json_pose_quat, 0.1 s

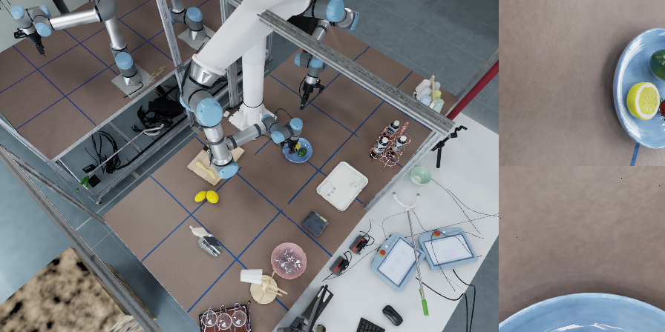R 367 -34 43, 0 0 -100, -86 51 0, 43. L 254 204 182, 18 -51 -84, 29 -79 54, 51. Camera 901 -1022 1939, -31 33 -89, 74 68 0
{"right": {"position": [0.367, -0.034, 0.043], "rotation": [0.001, 0.494, -0.870, -0.002], "gripper": 0.043}, "left": {"position": [0.254, 0.204, 0.182], "rotation": [0.276, 0.946, 0.164, 0.045], "gripper": 0.051}}

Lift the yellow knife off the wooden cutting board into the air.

{"right": {"position": [0.352, -0.065, 0.114], "rotation": [0.001, 0.465, -0.885, -0.002]}, "left": {"gripper": 0.050}}
